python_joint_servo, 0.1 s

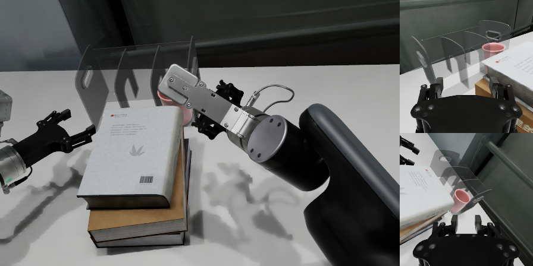R joints 12 34 -26 -114 -2 31 22, 511 -89 190, 77 52 -38, 64 -56 52, 27. L joints 0 27 8 -93 -16 8 -24, 546 185 115, 84 -50 -20, -53 -85 -9, 67. Camera -12 -214 675, 67 19 -71, 12 -98 -15
right.servo_j([0.212, 0.599, -0.454, -1.984, -0.033, 0.540, 0.376])
right.gripper.move(0.027)
left.servo_j([-0.006, 0.468, 0.137, -1.617, -0.275, 0.146, -0.424])
left.gripper.move(0.067)

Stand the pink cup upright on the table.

right.servo_j([0.562, 0.651, -0.663, -1.900, -0.161, 0.617, 0.664])
right.gripper.move(0.026)
left.servo_j([-0.091, 0.575, 0.167, -1.584, -0.299, 0.222, -0.601])
